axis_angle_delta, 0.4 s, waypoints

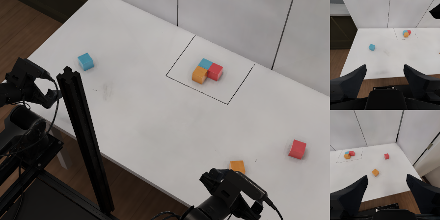R 110 -322 247, 83 -16 -53, -19 -98 0, 100. L 98 298 236, 79 -8 -61, -8 -100 3, 100. Camera -371 -396 1270, 47 29 -84, 53 -85 0

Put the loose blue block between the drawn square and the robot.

left position: 2.2 0.3 0.3; rotation: 0.44 0.88 -0.17 8.8; gripper: 7.2
